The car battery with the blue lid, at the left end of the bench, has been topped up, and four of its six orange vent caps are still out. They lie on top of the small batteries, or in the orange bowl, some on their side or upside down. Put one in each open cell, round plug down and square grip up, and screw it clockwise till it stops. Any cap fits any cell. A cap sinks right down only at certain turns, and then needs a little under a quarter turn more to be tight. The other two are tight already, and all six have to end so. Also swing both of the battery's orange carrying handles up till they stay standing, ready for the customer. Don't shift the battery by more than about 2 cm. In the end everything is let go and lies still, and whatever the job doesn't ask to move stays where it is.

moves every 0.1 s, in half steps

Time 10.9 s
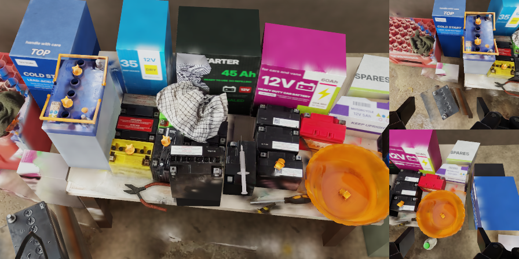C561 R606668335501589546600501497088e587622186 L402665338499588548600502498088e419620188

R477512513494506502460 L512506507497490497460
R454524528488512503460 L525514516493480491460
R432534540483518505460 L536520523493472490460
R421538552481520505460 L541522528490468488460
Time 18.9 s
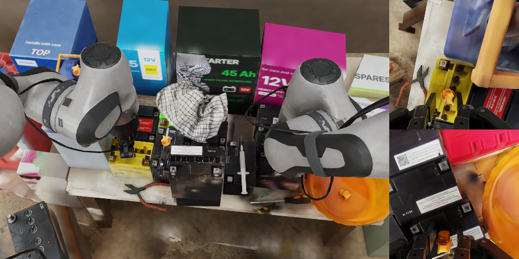C561 R553740366500600500587500451033e585599280 L460737373500600500486500599034e415602287

R495502505
R495498504
R497496503
hold
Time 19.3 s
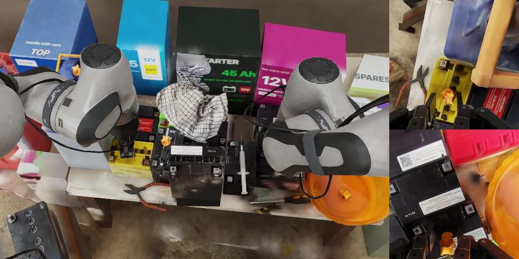C561 R552740367499600500587501451033e585599281 L460737373500600500486500599034e415602287

hold
R503500497
R503500497
R503500497
R501500496
R501500496
R501500496
R501500496
R501500496
R501500496
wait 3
R501498498500498500466 L500500500498498501466
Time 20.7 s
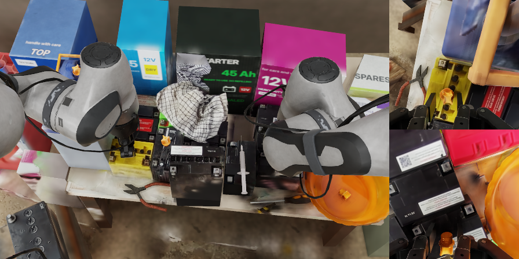C561 R552740367500600500587500451032e585599281 L460737373500600500486500599032e415602287

R502498499500498500466 L500500500498498501466
R502498499500498500470 L499500498498500501470
R502498499500498500480 L499500498498500501479
R500498500500498500486 L499500498498500501487
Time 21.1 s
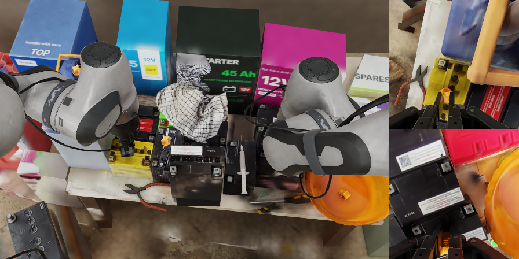C561 R552740367500600500587500451014e585599281 L460737373500600501486500599013e415602287

R500498500500500500486 L499500498498500501487
R500498500500500500486 L499500498498500501487
hold
hold
hold
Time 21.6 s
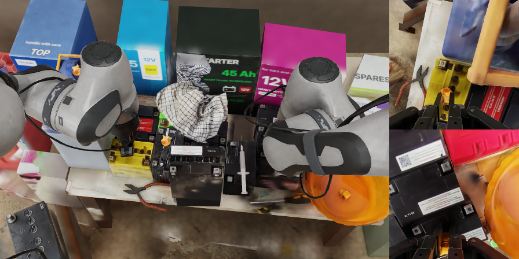C561 R552740367500600500587500451014e585599281 L459737373500600500486500599013e415602287

hold
R493458498500506506490 L500458500
R487418498499514513490 L502416499
R469394494496526522490 L501376498
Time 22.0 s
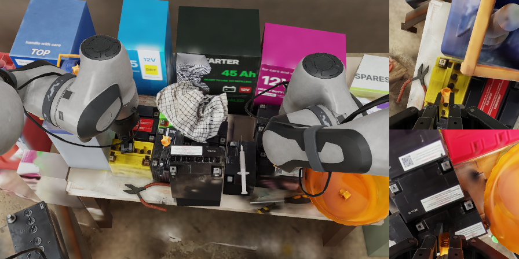C561 R551735366496600499585502447014e585598277 L460732374500600499484501599013e416601284

R456384492495532526490 L498350494
R444392487494536531490 L489344491502506501490
R439402484493540533490 L482350488502506501490
R437412485491540534490 L466370491502512499490
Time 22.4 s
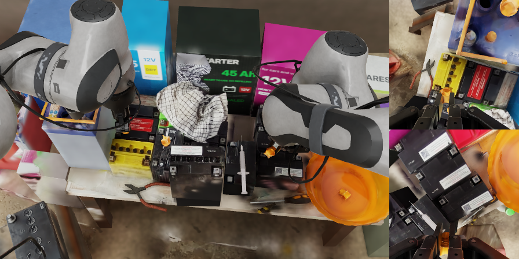C561 R543719364481598497573512433014e584595266 L460710375499600500485500599013e421596272

R436414487489542534490 L453388495502514499490
R437418491489542534490 L434416500499520498490
R438420493488542532490 L420436504499524496490
R453438495491534526490 L432458503499520496490
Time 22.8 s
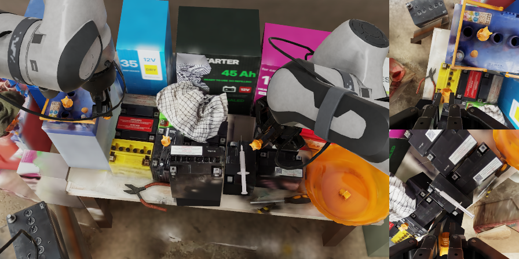C561 R534708362465594497557519420014e583594259 L451696375498600500492500600013e423594264

R455442496490532524490 L429474506499522496490
R455444496488532524490 L424482505499526496490
R455444496486532523490 L423486506499526496490
R449434496482534526490 L415492510501528496490
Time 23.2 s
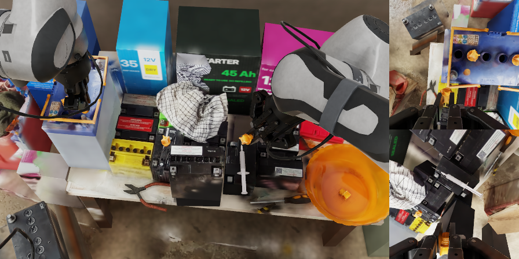C561 R528700360455589498544520412014e583593254 L439693377498600500503500600013e422594263

R445426495479536529490 L412500513500530494490
R456438498482530524490 L434502509501524496490
R454436499480530526490 L449518510501520496490
R450430500477532529490 L460534512501518496490
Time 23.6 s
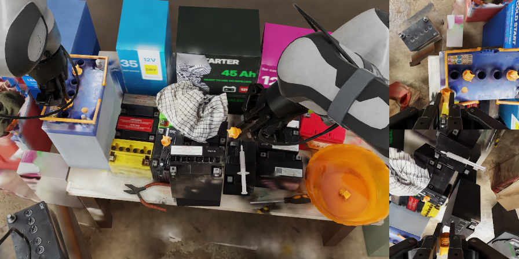C561 R520691358444583497530516406014e583593250 L429693379498600500512501599013e421594264

R459444501482528524490 L472536512501514496490
R459440503480528524490 L480554516501510498490
R459442501480528524490 L485562521503508497490
R459442501480528524490 L490566522504508499490
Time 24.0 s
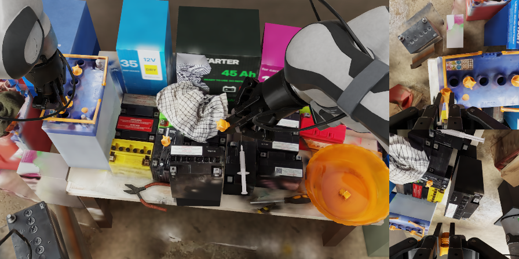C561 R514683357435576497518511402014e583593248 L427699380499600498515502599013e419595267

R472456504484522517490 L491552519506508498490
R476462505488520516490 L494534516506506498490
R479464506487520514490 L495520512506506498490
R481468507487518514490 L495512510506504500490
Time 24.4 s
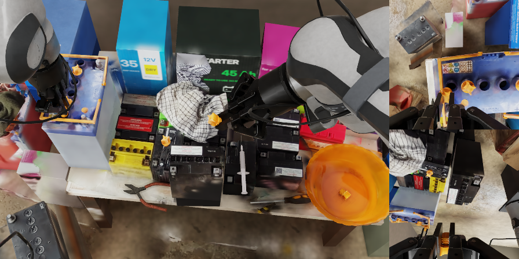C561 R510678356430572498510507401014e583593246 L426703380500600497516503599013e417595270

R483472507487516514490 L495508510506504500490
R485474506489516513490 L495508510506504500490
R488476508489516512490 L493508506506504500490
R488476508491516511490 L494508502
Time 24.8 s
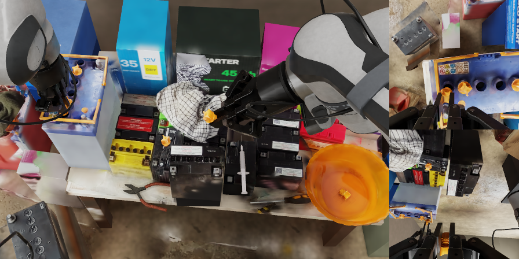C561 R508675356427568498506504400014e583593245 L426704382500600499517501599013e417595270

R489476505491514511490 L496506499
R491480507490512509490
R496486507491512507490
R498490509493510506490 L499496498
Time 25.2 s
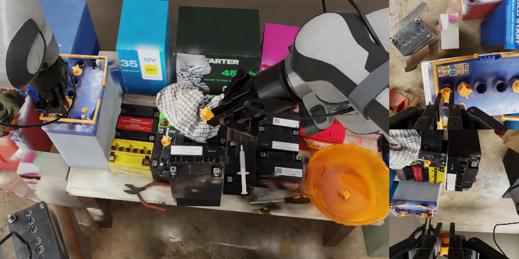C561 R506673355426567499504502400014e583593244 L426705382500600500518500598013e417595270

R500492508495510505490 L499496498
R501494510495508505490 L499496498
R501494510495508505490 L499496498
R502498508495508504490
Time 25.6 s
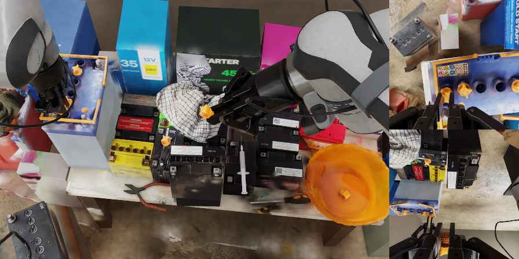C561 R506672356424565499501501400014e583593244 L426704382500600500518500598013e417595270

R502500506497504503490
R499502502
R499504502
R498504501
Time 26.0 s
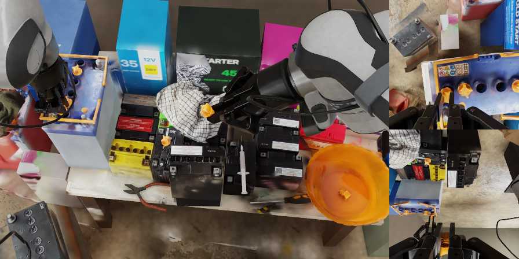C561 R506672356424565500500500400014e583593244 L426704382500600501518500598013e417595269

R499504502
R499502502
R499502504
R499502504
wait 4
R499498504
L502504501
L502508501
L502514501
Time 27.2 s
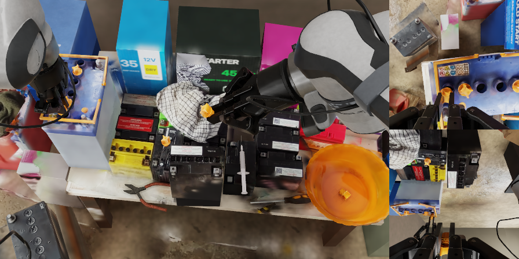C561 R506672356424565500500499400014e583593245 L426704382499600500518500598013e417595269

L503520503
L504518505
L504520507
L505524509
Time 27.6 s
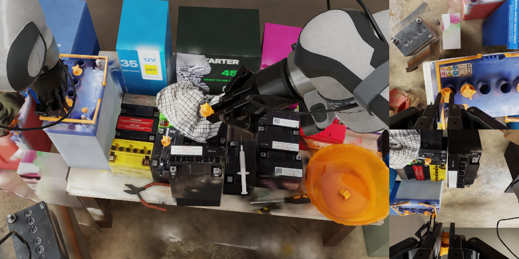C561 R506672357424565500500499400014e583593245 L426706381500600500518501598013e417595269

L503520512
L503524512
L503530512
L503530512
L503536512
L503542512
L503542512
L500500500
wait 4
L501498504
L505494509
L505494509
L505494509
L505496509
L505496509
L505496509
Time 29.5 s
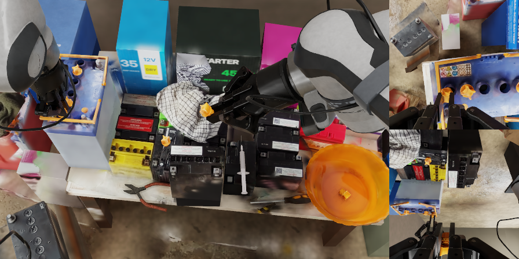C561 R506672357424565500500500400014e583593245 L425705381499600500518500598013e417595269

L504496507
L504498505
L503502503
hold
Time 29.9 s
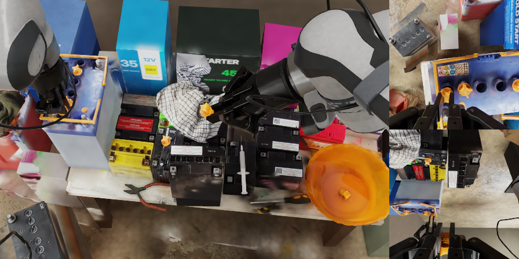C561 R506672357424565500500500400014e583593245 L426705382499600501518499598013e417595269

L500504500
hold
hold
hold
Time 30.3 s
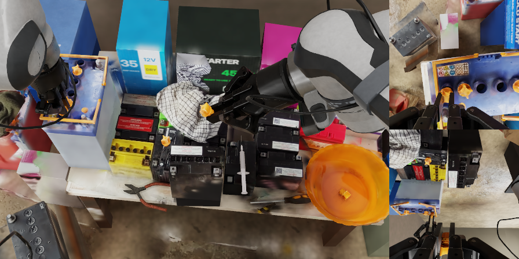C561 R506672357424565500500500400014e583593245 L426705382500600501518499598013e417595270

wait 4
L499502498
L500504500
L500510500
L500516500
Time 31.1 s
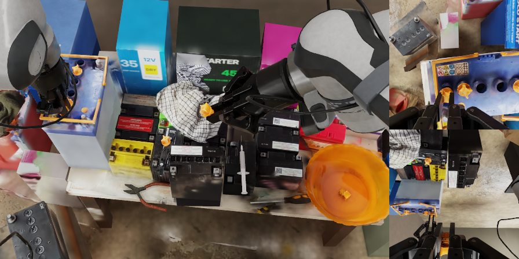C561 R506672357424565500500500400014e583593245 L426706382500600500518500598013e417595270

L498514501
L496516501
L498520501
L499518502
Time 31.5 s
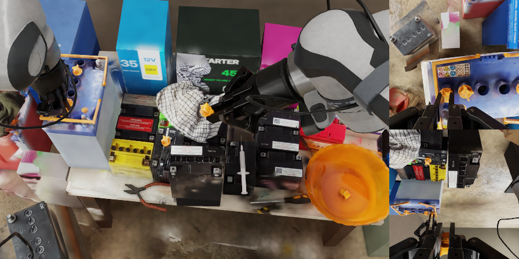C561 R506672357424565500500500400014e583593245 L426707382500600499517501598013e416596271

L501522502
L501524502
L501520502
L501522502
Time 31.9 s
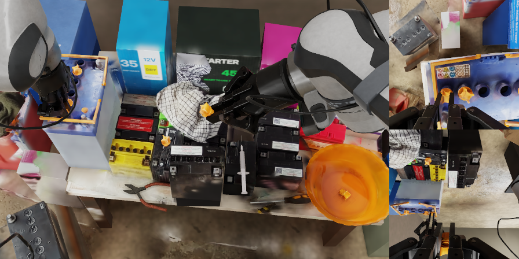C561 R506672357424565500500500400014e583593245 L426708382500600499517501598013e416596272

L501528502
L501528502
L501534502
L501540502
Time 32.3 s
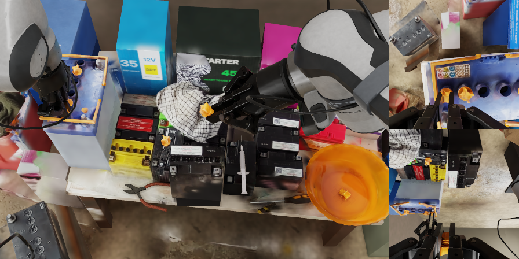C561 R506672357424565500500500400014e583593245 L426708382500600499517501598013e416596272

L501540502
L500500500500500500490
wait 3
L500500500500532500490
L499504498500562500490
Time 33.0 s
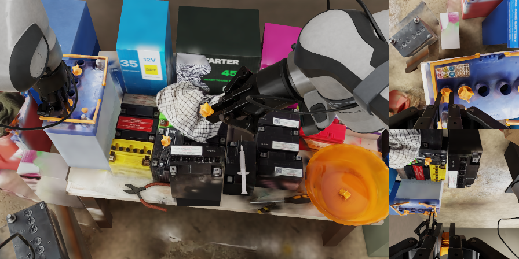C561 R506672357424565500500500400014e583593245 L426708382500600499524501597013e416596272

L499506498500588500490
L499508498500600500490
L499510496500606500490
L499512496502610499490
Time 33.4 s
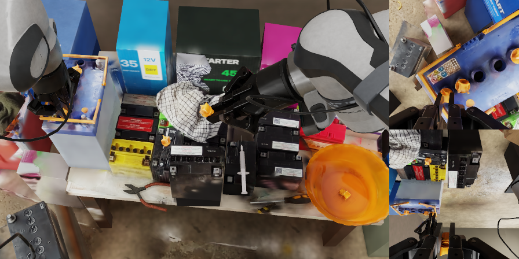C561 R506672357424565500500500400014e583593245 L426709382499600499565501576013e416596272

L497512497502612499490
L497514497502614499490
L497514497502614499490
L497514497502614501490
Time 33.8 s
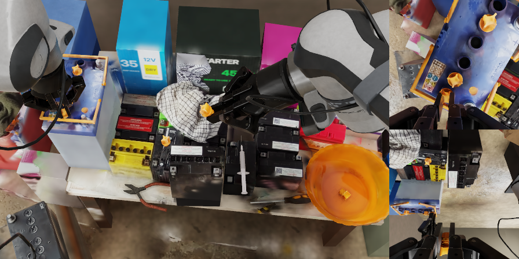C561 R506672357424565500500500400014e583593245 L425709382499600498595501532013e416596272

L497514497504614499490
L495514497504614499490
L496514499504612499490
L500500500500500500486
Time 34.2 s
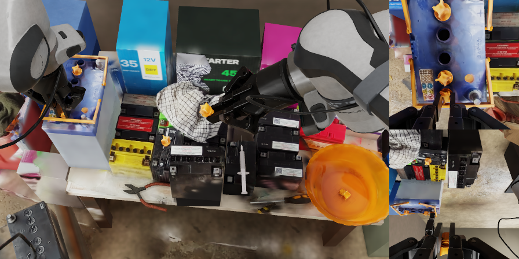C561 R506672357424565500500500400014e583593245 L425709382499600498599501484016e416596272

L500500500500500500484
L500500500500490500484
L500500500500492500484
hold
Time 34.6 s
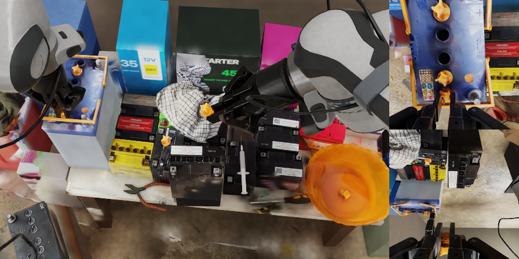C561 R506672357424565500500500400014e583593245 L425709382499600498599501486016e416596272

hold
hold
hold
L500500500500504500514
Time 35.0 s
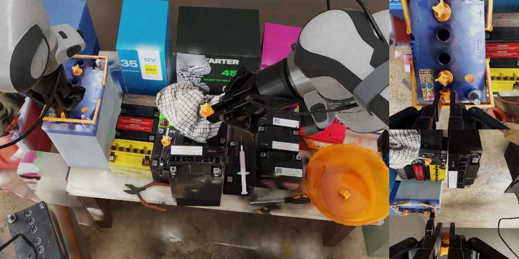C561 R506672357424565500500500400014e583593245 L425709382499600498599501487016e416596272

L500500500500508500506
L500500500500508500506
L498500501500508500500
L503462497499508498500
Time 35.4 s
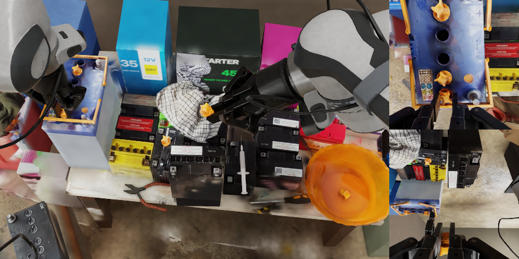C561 R506672357424565500500500400014e583593245 L426708382499600498599501486021e416596272

L509426495499506496500
L543402482499502488512
L574390466500500479512
L603396452501498473509
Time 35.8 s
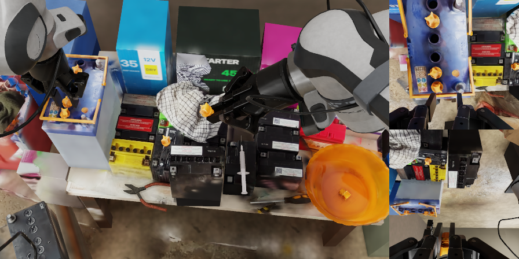C561 R506672357424565500500500400014e583593245 L432696381506600498599494487034e418595268

L616402442499496469500
L622410438499496467500
L620414439499496467500
L618416441498494465500
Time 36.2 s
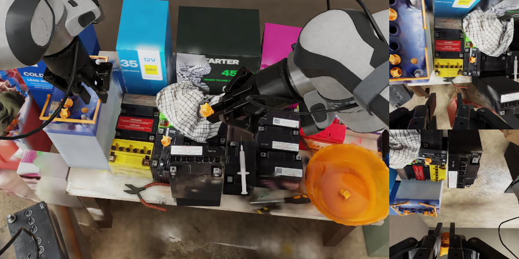C561 R506672357424565500500500400014e583593245 L452683374523597497597477491034e423594258

L618416441500494465500
L616416442500492465500
L616418442499492467500
L616420442499490467500
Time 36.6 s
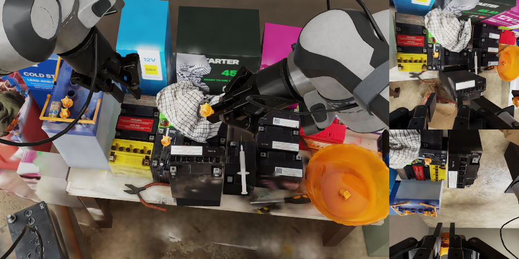C561 R506672357424565500500500400014e583593245 L472669367541591498591459493034e425593250

L618422441497488468500
L602438448498488470500
L579458457497488476500
L557476465496490480500
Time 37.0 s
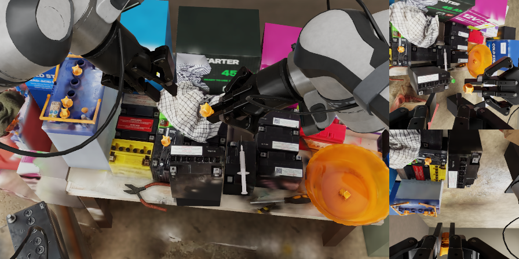C561 R506672357424565500500500400014e583593245 L488658360555584498584445496034e427594244

L540490474496490485500
L532504482497490488500
L525512487497490490500
L521518492500490492500
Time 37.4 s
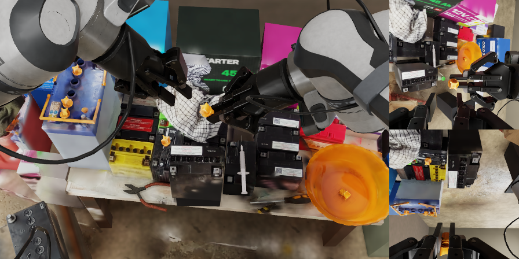C561 R506672357424565500500500400014e583593245 L494657357560580497580440498034e427594243

L517520495502490493500
L515520500502490493500
L515520500502490493500
L513520501503492495500
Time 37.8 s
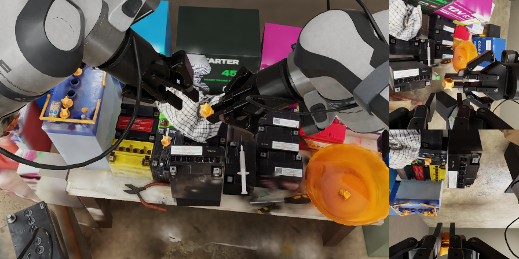C561 R506672357424565500500500400014e583593245 L497658356563578496578437500034e427594242

L511520503505492495500
L505518505505492496500
L502516506506492498500
L498514507506494500500
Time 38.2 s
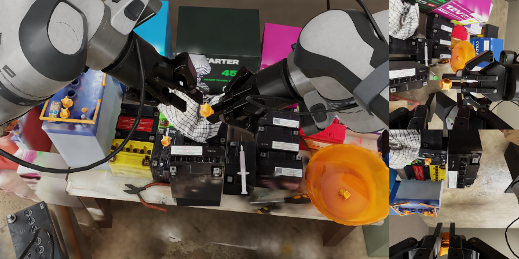C561 R506672357424565500500500400014e583593245 L499659356564576496576436501034e427594242

L497514505506494500500
L497512505506494500500
L497512505506494500500
L497512503504496501500
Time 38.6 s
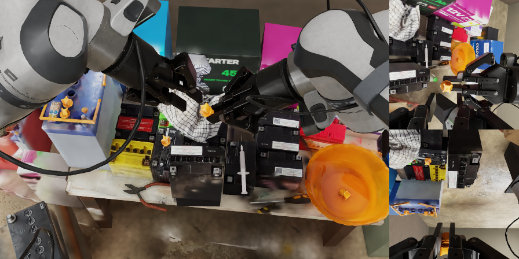C561 R506672357424565500500500400014e583593245 L499660357565576498576435502034e427594242

L498508501
L500504500
L500502500
hold
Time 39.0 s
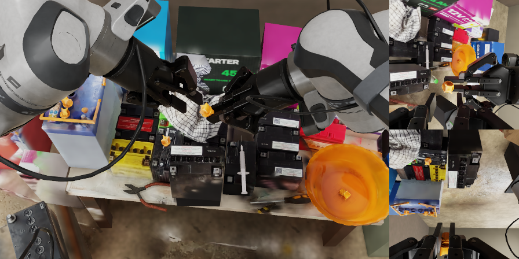C561 R506672357424565500500500400014e583593245 L499660356564577500577436502034e427594241

hold
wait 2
L508510506506508500500
L515520508512514499500
L521526509515516500500
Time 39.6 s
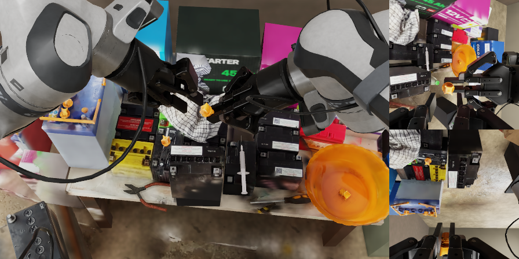C561 R506672357424565500500500400014e583593245 L499662357564577501577436496034e427594241

L521524507510514499500
L521522507506512498500
L520518505504510499500
L520518505504508499500
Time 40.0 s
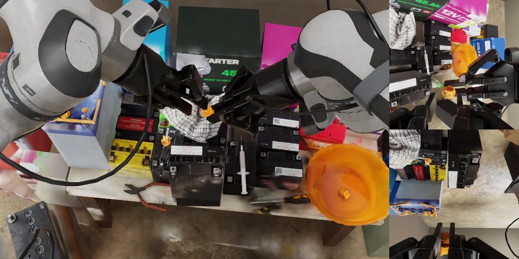C561 R506672357424565500500500400014e583593245 L501665357564577501577437489034e428594242

L520518505504506499500
L522518504504506499500
L520514503501506498500
L517510501
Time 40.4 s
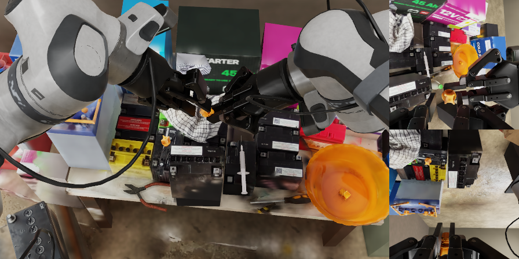C561 R506672357424565500500500400014e583593245 L503667357564577501576437485034e428594243

L513506502
L511504501
L511504501
L511502501
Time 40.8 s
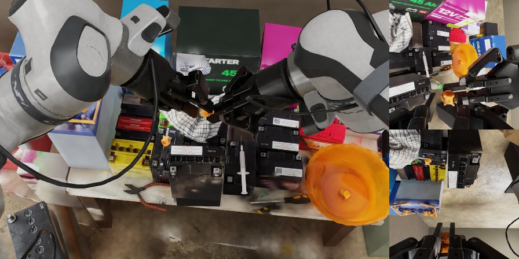C561 R506672357424565500500500400014e583593245 L504667357564577501576437485034e427594244

L507500502
L503496503
L499494504
L499494504
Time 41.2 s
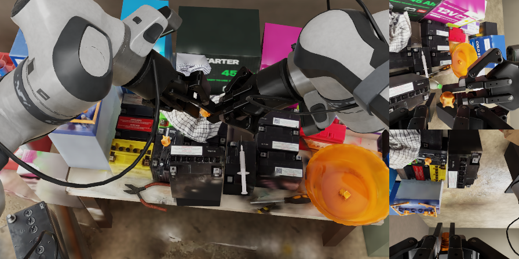C561 R506672357424565500500500400014e583593245 L504668358565576500576436485034e427594245

L501496502
hold
hold
hold
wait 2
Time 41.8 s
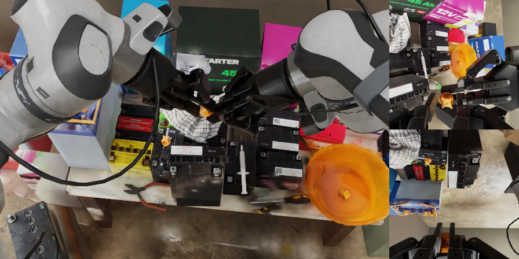C561 R506672357424565500500500400014e583593245 L505667358565576500575436485034e427594245

L498498499501500502466
L496498499501500502466
L496498499501500502470
L495500497501500502480
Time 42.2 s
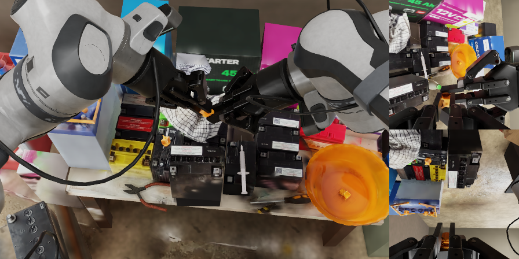C561 R506672357424565500500500400014e583593245 L505667358565576500575436485015e427594245

R500500500500502500522 L495500497499500502485
R500500500500502500522 L495500497499500502485
R500500500500500500522 L495500497499500502485
R500500500500500500512 L495500497
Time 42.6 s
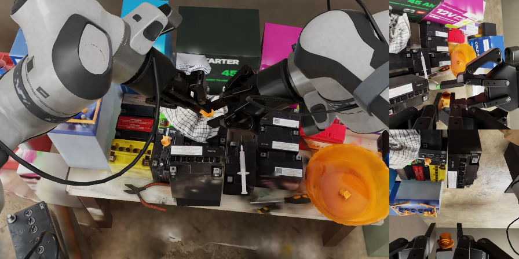C561 R506672356424565500500500400034e583593245 L505667358565576500575436485015e427594245

L495500497
L497500497
L497498497
L499498496
